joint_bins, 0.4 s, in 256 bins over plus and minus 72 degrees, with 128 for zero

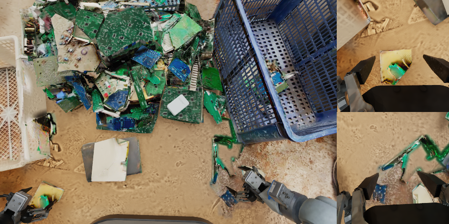R joints -21 12 -81 104 46 -8 -2, 198 -289 89, 17 35 -92, 81 -58 -7, 87. L joints 92 -8 24 -100 -61 -8 -13, 114 413 62, 32 -13 -94, -37 -93 0, 100. Camera 301 8 796, 19 -5 -98, 4 -100 6

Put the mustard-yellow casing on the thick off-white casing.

115 122 140 108 119 145 115 221 128 128 128 128 128 128 128 255
